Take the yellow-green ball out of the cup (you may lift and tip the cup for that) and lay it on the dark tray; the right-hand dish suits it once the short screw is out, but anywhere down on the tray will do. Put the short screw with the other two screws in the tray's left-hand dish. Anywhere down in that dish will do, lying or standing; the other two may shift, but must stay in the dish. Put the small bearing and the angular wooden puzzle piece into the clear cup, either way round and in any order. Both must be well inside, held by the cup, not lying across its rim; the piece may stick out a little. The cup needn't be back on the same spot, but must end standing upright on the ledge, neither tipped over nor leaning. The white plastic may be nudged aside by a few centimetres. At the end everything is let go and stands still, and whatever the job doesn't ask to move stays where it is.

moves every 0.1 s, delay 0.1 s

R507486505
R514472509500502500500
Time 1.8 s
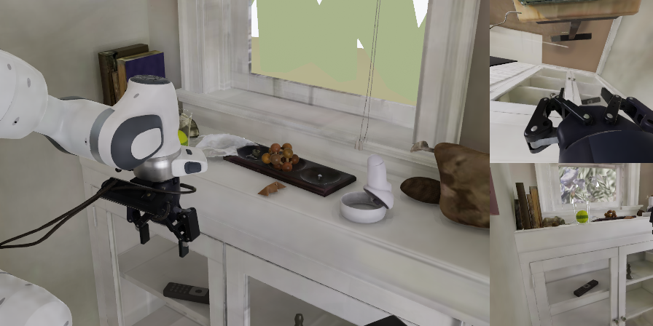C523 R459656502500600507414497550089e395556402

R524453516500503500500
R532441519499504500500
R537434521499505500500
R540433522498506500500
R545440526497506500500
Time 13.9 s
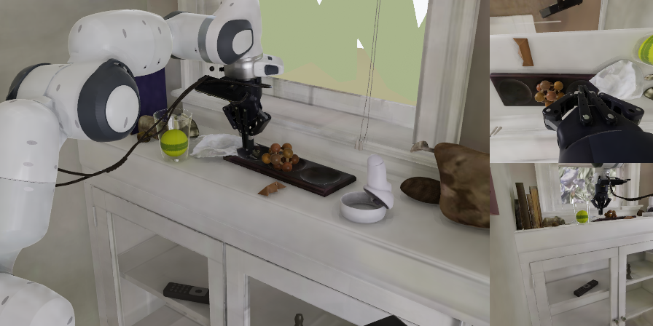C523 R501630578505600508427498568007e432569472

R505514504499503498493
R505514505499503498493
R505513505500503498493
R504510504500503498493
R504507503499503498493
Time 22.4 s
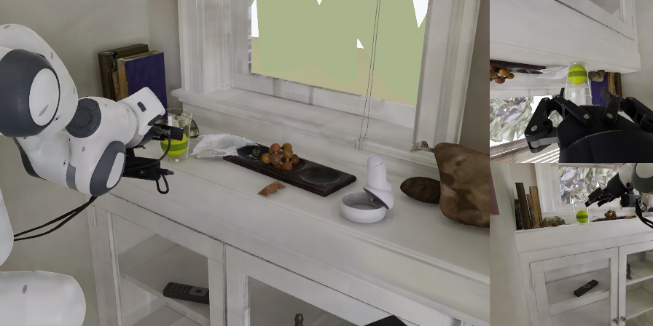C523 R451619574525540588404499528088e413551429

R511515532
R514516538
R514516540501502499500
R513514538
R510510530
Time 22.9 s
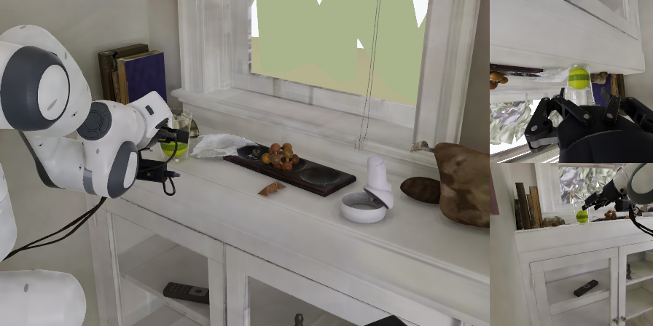C523 R454624580525541588404498528088e414552436

R508508527
R508506523
R507505521
R508505520
R508506520
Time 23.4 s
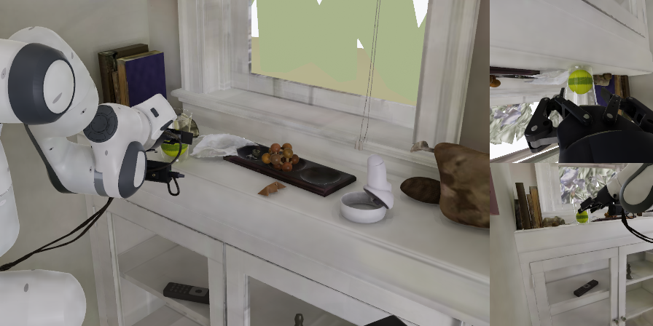C523 R455626585525540588404498528088e414553444

R508506520
R508506519
R508505516
R508504513
R507503511
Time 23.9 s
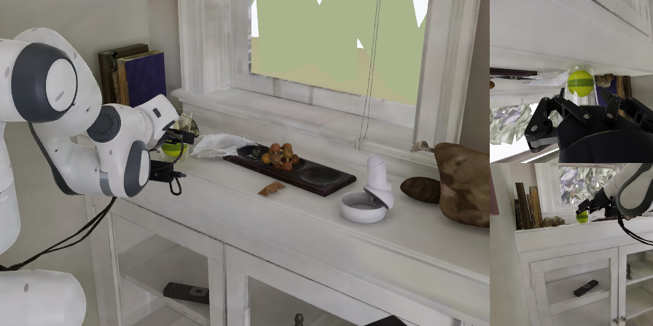C523 R456627589525540588404498528088e414554448

R507502510
R507502509
R507502509
R507503509
R507503509
R507503509
R507502509
R507502509
R506502508
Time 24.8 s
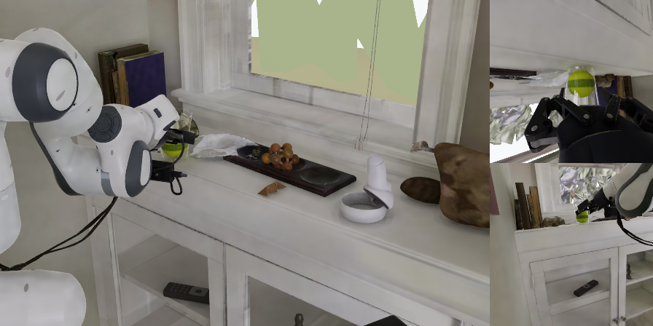C523 R456627589525540588404499528088e414554449

R505502506
R505502505
R505501505
R505501505
R505501505
R505502505
R505502505
R504502505
R503501504
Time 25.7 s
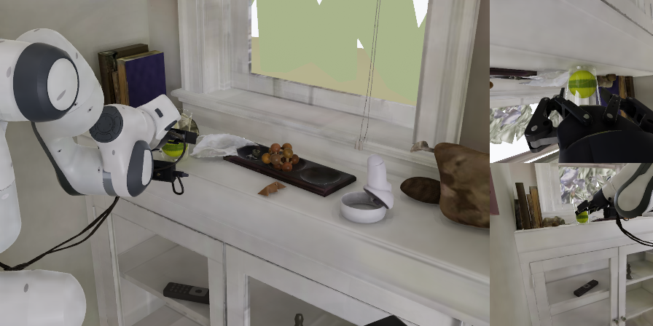C523 R457628590526540588404499529088e414555450

R502501504
R502501503
R502501503
R502501503
R502501503
R502501503
R501501503
R500500503
R499500502
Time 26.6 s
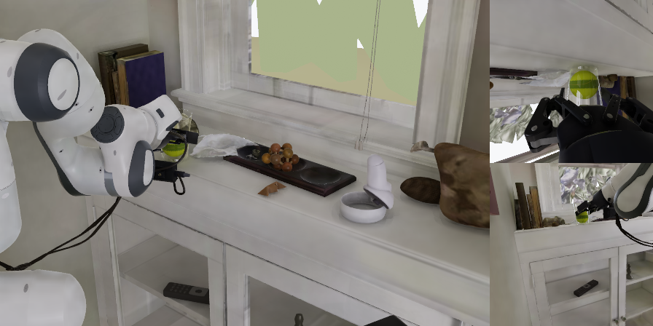C523 R458628591526540588404499529088e414555451

hold
hold
hold
R499500500501500500460
R499500500501500500460
R500500500500500500460
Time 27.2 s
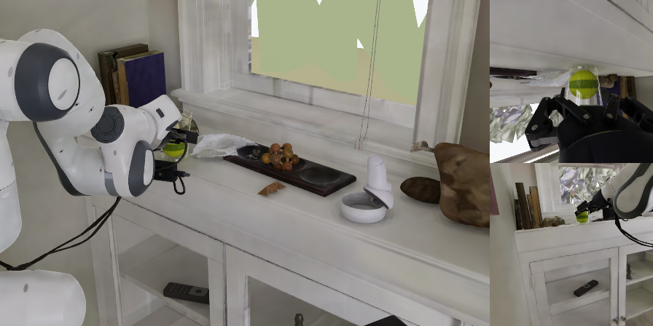C523 R458628591526539588404499529082e414555451

R500501500500500500460
R500501500500500500460
R500501500500500500460
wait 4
R502489496497500497490
R505476493495500495490
R517465485490499491490
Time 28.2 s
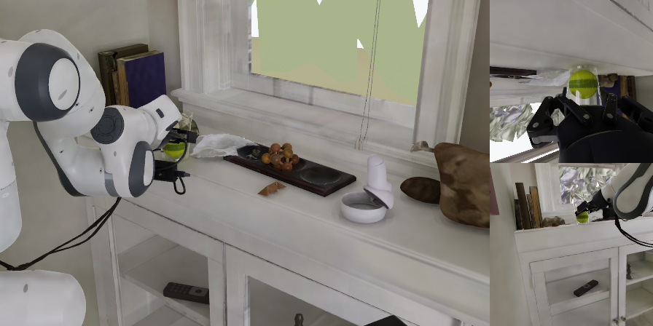C523 R458627591527539588404500529078e414555451

R526457478486497489490
R531460472484495489490
R535467469484494489490
R536477468484494489490
R536486469483494489490
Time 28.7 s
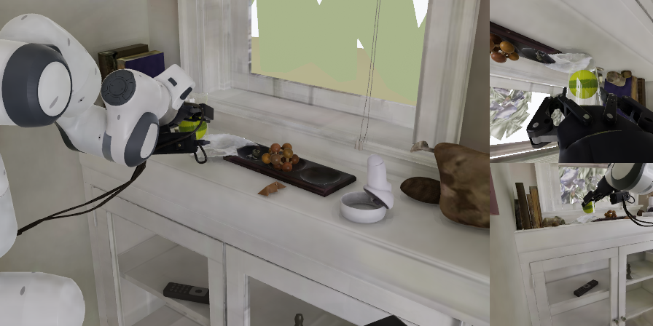C523 R471615586532547582405517527078e414552440

R535490471483493489490
R531492474483493490490
R531492473483492490490
R532492472483492489490
R530493473484492490490
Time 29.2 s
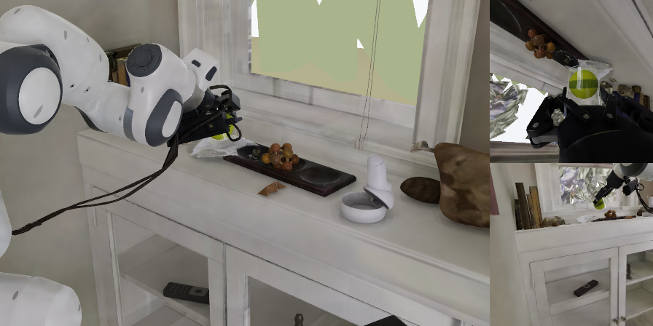C523 R486612576535558574407533518078e414551433

R531493471483492490490
R532493471483491490490
R529493473484492491490
R531493474484492492490
R533495474483491492490
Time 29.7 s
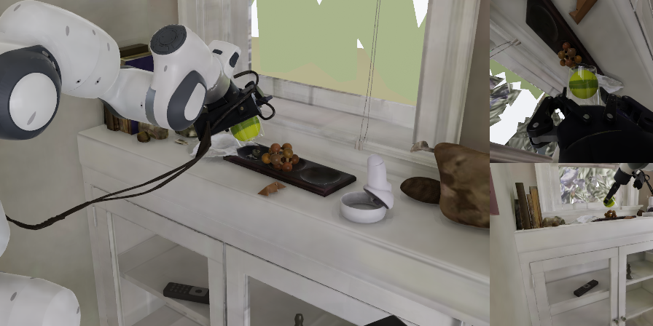C523 R500611567538566564412547504078e415551431

R532495476484491492490
R535497479484491493490
R538499483483491493490
R541501486483491493490
R543502489483491494490
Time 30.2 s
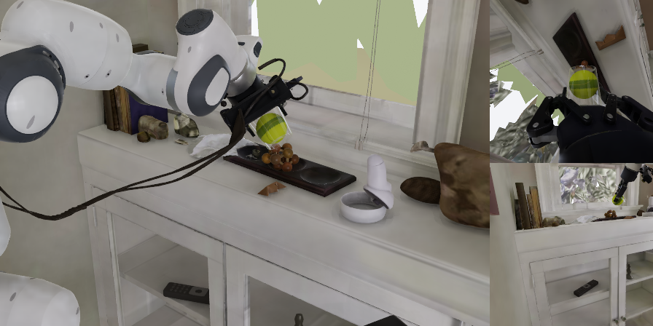C523 R514610558540574554417554489078e417552431

R545503490483491494490
R545503491484490495490
R532502496488492497490
R531502496488492498490
R532502496487491498490
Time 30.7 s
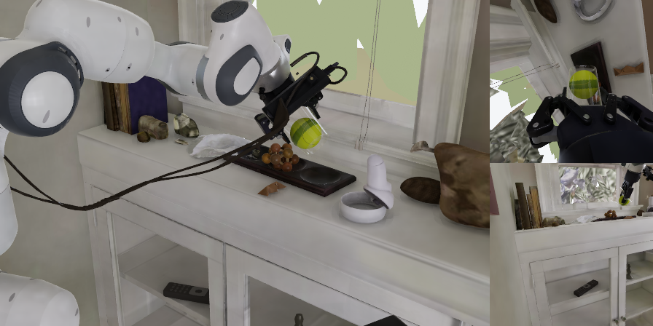C523 R531611552543579543423557473078e421553440

R536502493486490498490
R540504490485489497490
R541506487484489497490
R536506488485489498490
R530509489485489499490
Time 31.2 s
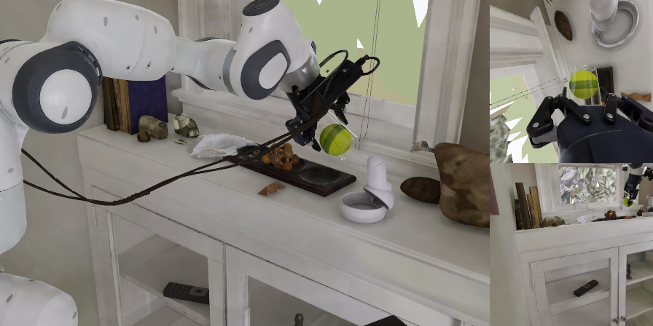C523 R546614546545584532429555456078e426556448

R524510491487490500490
R518510492489490500490
R511507496492492501490
R505506497494493502490
R500506499495494502490
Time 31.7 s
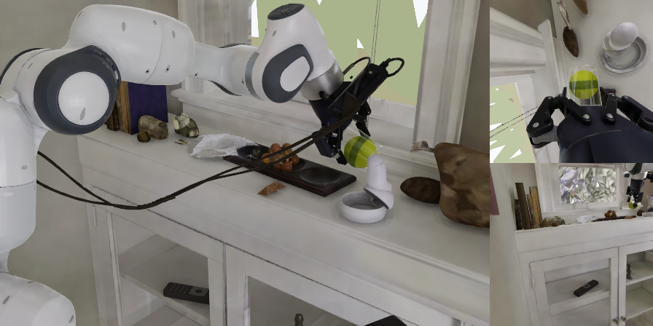C523 R557619541545586523434550443078e431560455

R498505499496494502490
R497505499496495502490
R497504499497495502490
R497503498497495502490
R498503498497495502490
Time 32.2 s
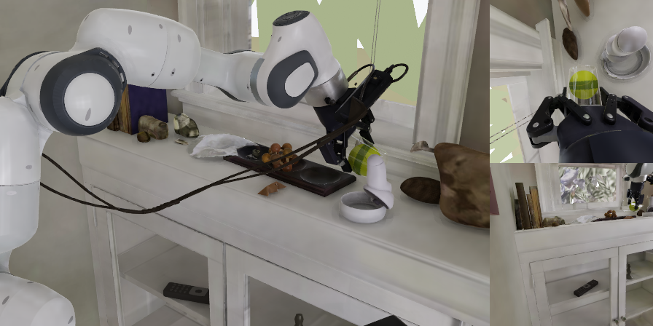C523 R559623539545587520436547439078e433561457

R497501499497496502490
R496499500498496502490
R495497502499496502490
R494495502499496502490
R494495502499497502490
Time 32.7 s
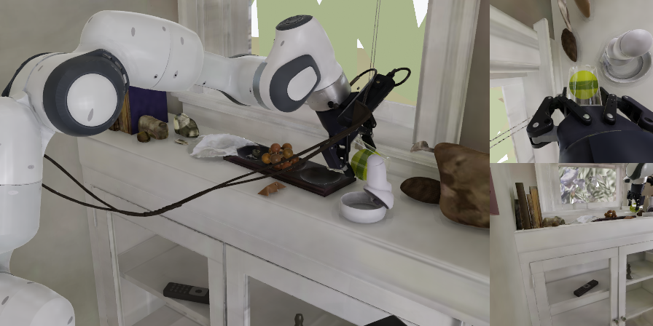C523 R560625538545587518437546437078e433562457

R493494502499497502490
R493495502499497502490
R493495502499497502490
R493495502499497502490
R493495502499497502490
R493495502500497502490
R493495501500497502490
R493497501500498502490
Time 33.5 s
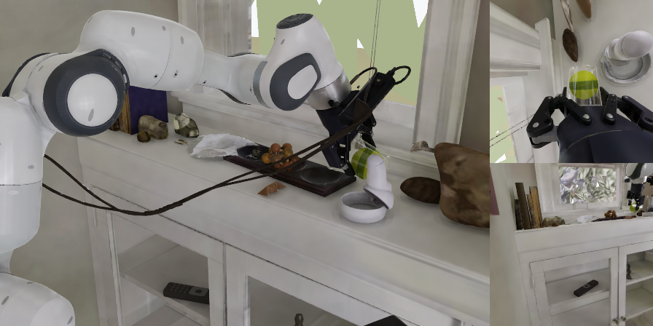C523 R560625539545588518438545436078e433562457

R493498501
R493498501
R494498501
R494498501
R494498501
R494498501
R494498501
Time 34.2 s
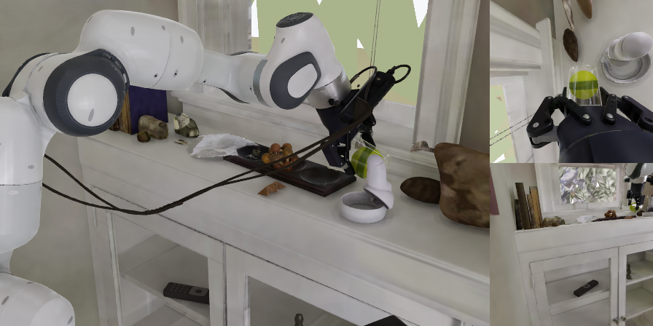C523 R560624538544588518438545435078e433562457

R494498501
R495499501
R496499501
R497499500
R497499499
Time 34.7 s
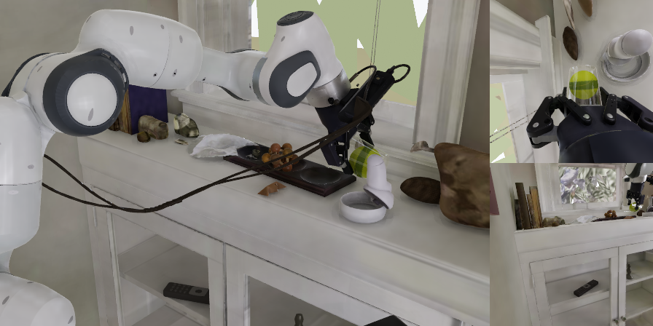C523 R559624539543588519438544435078e433562458

R498499499
R498500499
R497500499
R497500500
R497500500
R497500499
R497500499
R497500499
R496504500497500496490
R495508501494500492490
R496509500494500491490
R495508502494501488490
R496506502493501485490
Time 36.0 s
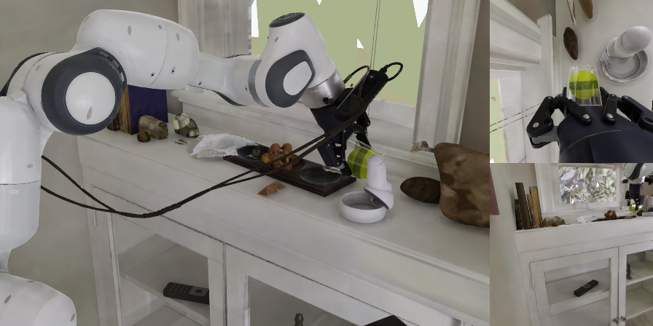C523 R558625539547587514441542431078e432562458

R496501502493502485490
R495498503494501486490
R495496503496501487490
R496495502497500488490
R496496502498500490490
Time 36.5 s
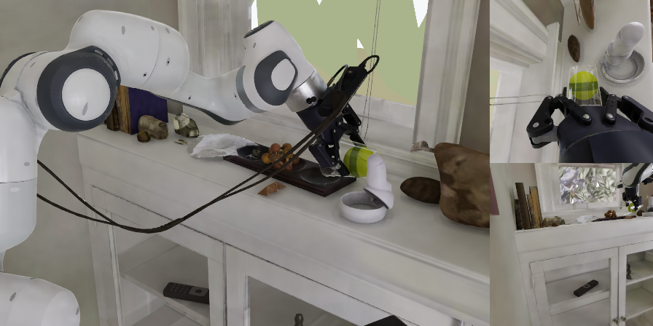C523 R557625540560580502447542426078e429561460

R496497502499500492490
R495497502500500492490
R495497501500500492490
R495499501501499494490
R495500501502499496490
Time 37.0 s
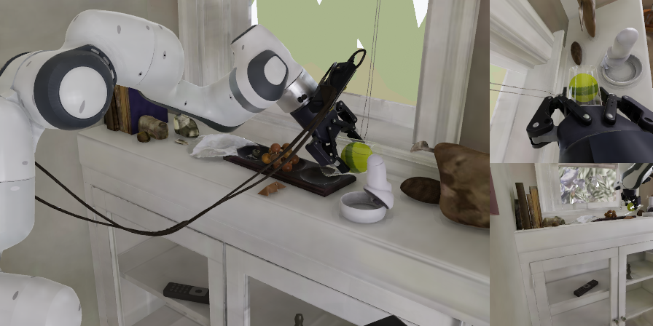C523 R557624540567574497451542424078e428561461

R495501501503499498490
R496500501503499498490
R496501501503499498490
R496501501503499498490
R496501502503499498490
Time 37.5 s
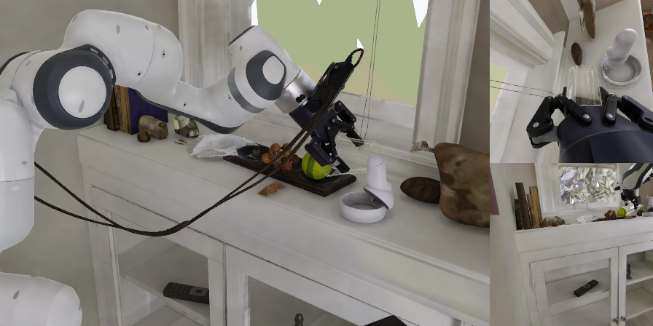C523 R557623540568574497451542423078e427561461

R495501502503499498490
R495501502503499498490
R495501502503499498490
R496502501503499499490
R496502501503499499490
R496502501503499499490
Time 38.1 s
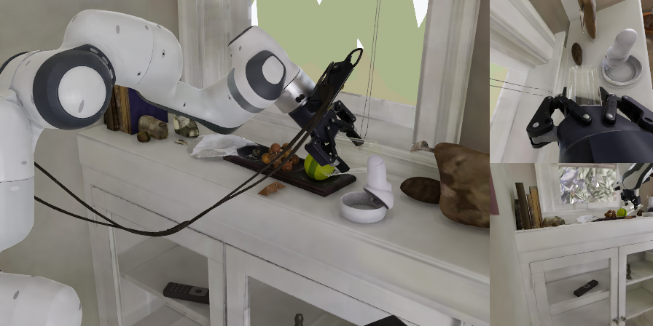C523 R557623541568573497451542423078e427561461

R496502501503500499490
R496502501503500499490
R496502501
R496502501
R497501501
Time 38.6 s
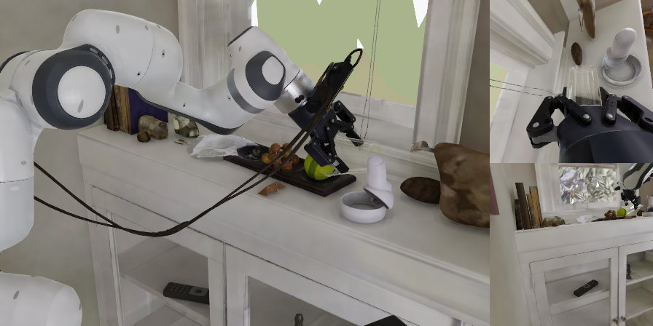C523 R557623540568573497451542424078e427561460

R499494499506499503490
R501486496509499508490
R501477496513499514490
R500468497515498518490
R493464504515498520490
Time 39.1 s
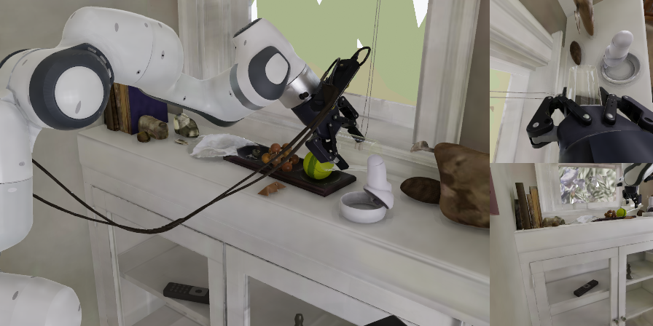C523 R557620540562578504447546429078e428560458

R483465510515499521490
R471472521516501518490
R463480528517503515490
R469490524513502511490
R466497522513505509490
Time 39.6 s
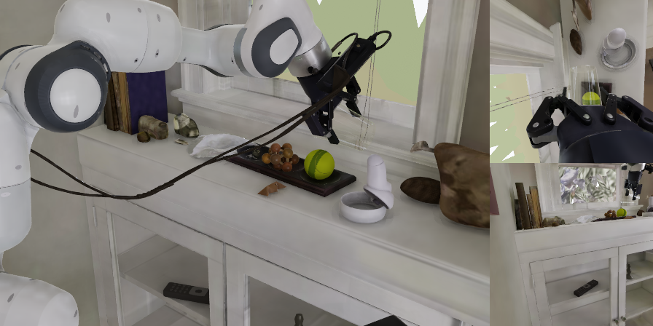C523 R551608544547586522437550441078e428558453

R462501521514507508490
R461503520515507508490
R455503520517507507490
R451503518518508507490
R452504514517508507490
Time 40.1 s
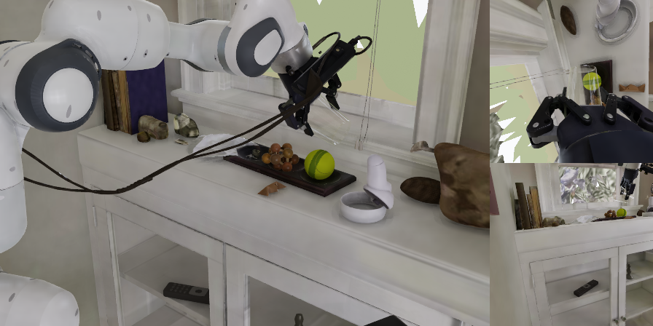C523 R539607552543584533429553455078e425556448

R449504510517508508490
R448505507517508507490
R449505505517507507490
R448505505517507507490
R447505506516507507490
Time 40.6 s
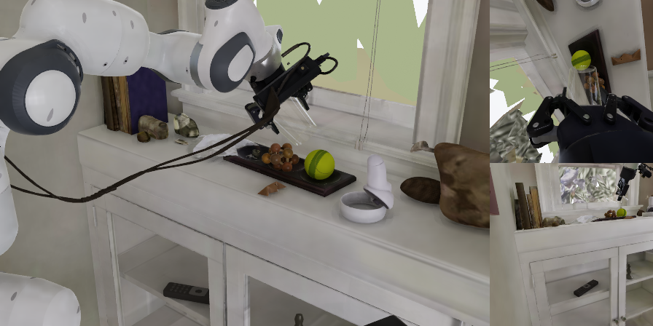C523 R523608558539580546420554474078e420553439

R450504506515507507490
R451504509516507508490
R452505512516507509490
R456505513515507508490
R456505516515507509490
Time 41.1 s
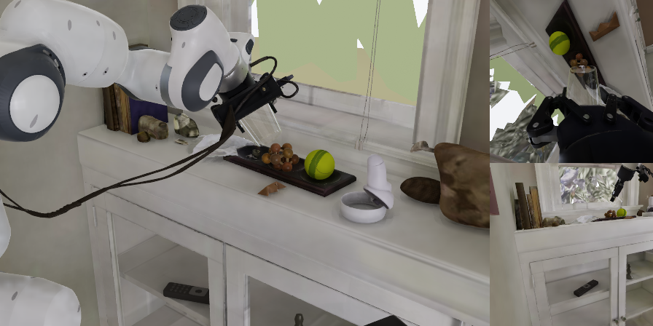C523 R505609563537573558414550492078e416552431

R456505518516507510490
R459504518515506510490
R458505519516506511490
R458504520516507511490
R460504519515506511490
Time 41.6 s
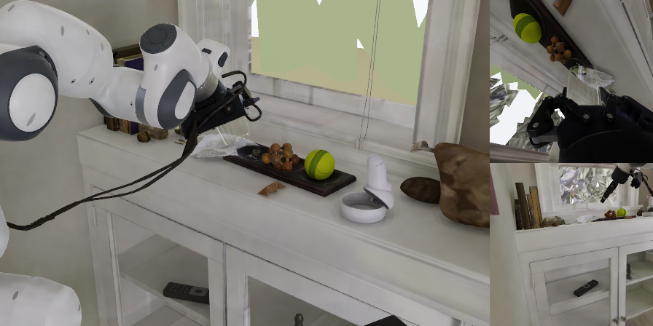C523 R489611571534565568409540507078e414551429

R460507520515506511490
R461509520515506511490
R463510521514506511490
R463515523514506512490
R464518525513505512490
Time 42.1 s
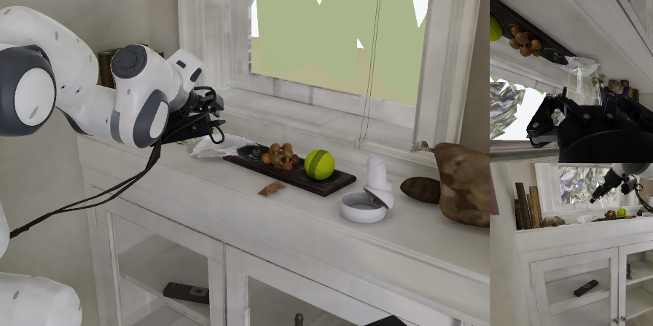C523 R473612579530555578405525519078e412551431

R465521526513505512490
R477517520509504508490
R484519518508504507490
R489518516508504507490
R490519515508504507490
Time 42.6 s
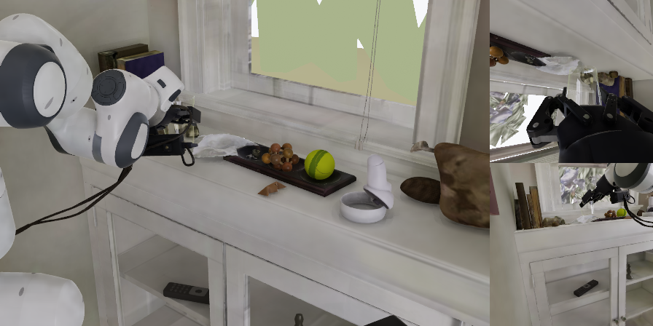C523 R460618586527548584404511525078e413552438

R491519513507503505490
R495519511505502504490
R498517510504501502490
R502515508503501502490
R504514507502501501490
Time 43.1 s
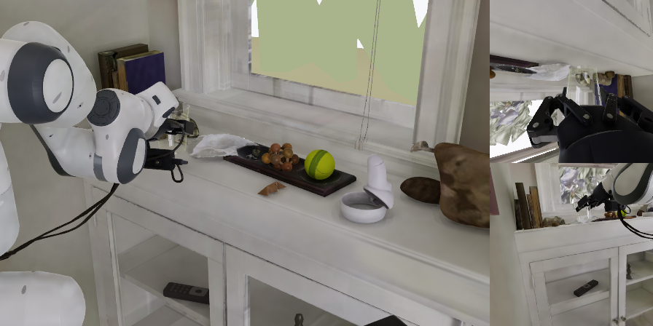C523 R456623589526543586404502528078e413553445

R504513506502501501490
R503513506
R503513506502501501490
R503511505
R504508504
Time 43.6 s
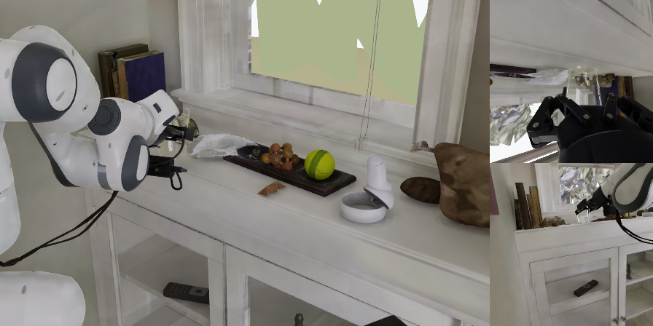C523 R456627590526542587404500528078e413554448

R505506503
R505504503
R505503503
R505504503
R505504503
R505504503
R505504503
R505504503
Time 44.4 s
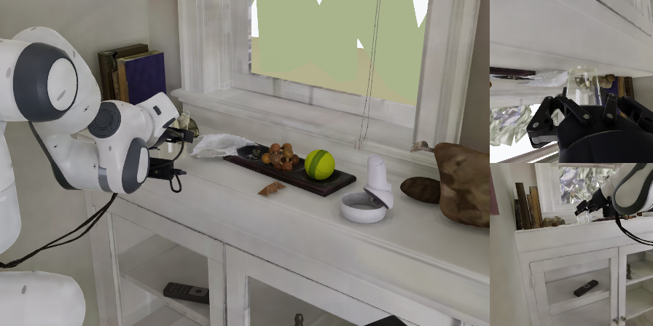C523 R456628591526542587404499529078e414554449

R505503503
R504503503
R504503502
R503503502
R503503502
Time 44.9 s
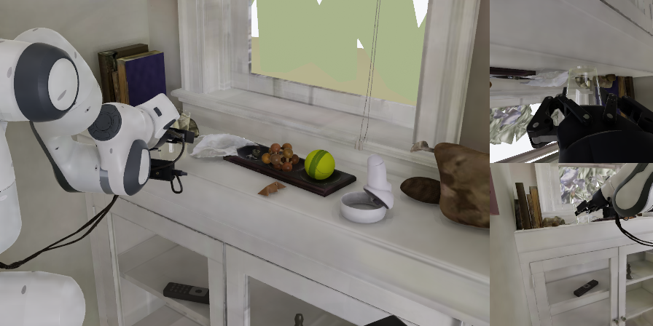C523 R456628591526541588404499529078e414555450

R503503502
R503503502
R503503502
R503503502
R503503502
R502503502
R500503501
R499503500
R499503500
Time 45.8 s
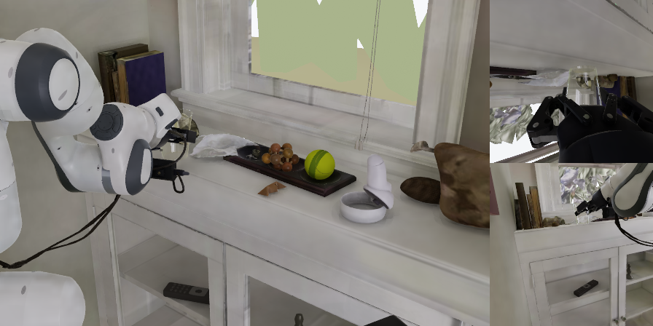C523 R457628591526541587404500529078e414555451

R499503500
R499503500
R499503500
R499503500
R499503500
R499503500
R499503500500500500514
R499503500500500500510
R499503499500500500510
R499501499500500500506
R498495500
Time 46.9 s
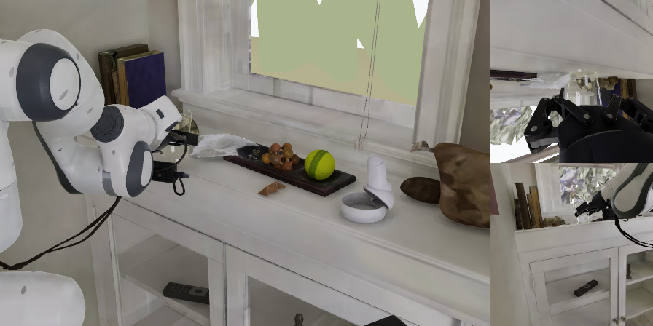C523 R458630591527542587404500529089e414555452

R497490500
R497488500
R497488500
R498488500
R498488499
R498489499
R494483488501500501500
R490478477
R487472464499500502500
R484470452497500502500
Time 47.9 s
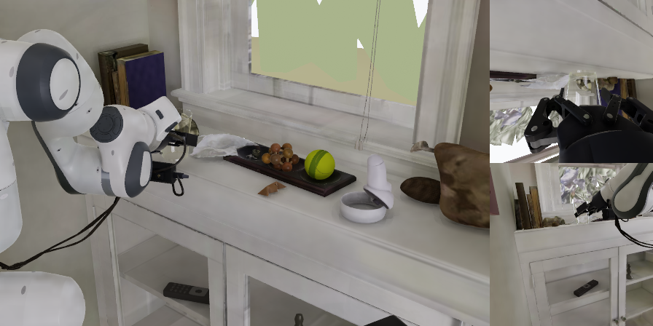C523 R457629591527542587405499530088e414555450

R485474453496500502500
R493476449493499503493
R503480447491500504493
R508485454492500503495
R517487457491500504487
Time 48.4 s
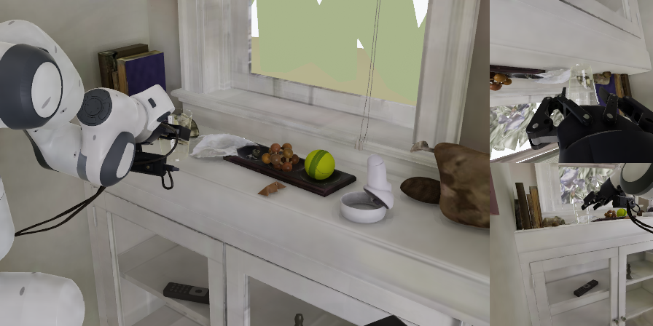C523 R456622579527547584405496532081e412551433

R523491460490500505487
R529493463488500506488
R534493464488501507484
R536491466488501508486
R536490469488500508488
